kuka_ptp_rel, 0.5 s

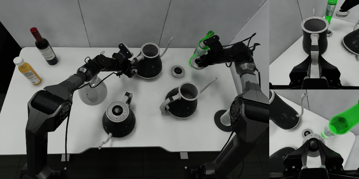R joints -12 119 -100 27 56 -57, 507 -341 160, 46 31 -83, 53 -85 -2, 29. L joints -26 125 -96 -51 27 70, 492 -17 125, 44 -62 -65, -82 -57 -1, 18. Camera -3 2 850, 45 -4 -89, 0 -100 4

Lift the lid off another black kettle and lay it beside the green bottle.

R: PTP_REL {A1 -7.04, A2 5.76, A3 6.67, A4 4.60, A5 -22.81, A6 4.54}
R: GRIP(0.0)
L: PTP_REL {A1 0.01, A2 0.00, A3 0.00, A4 -0.01, A5 0.00, A6 -0.05}
L: GRIP(0.0)
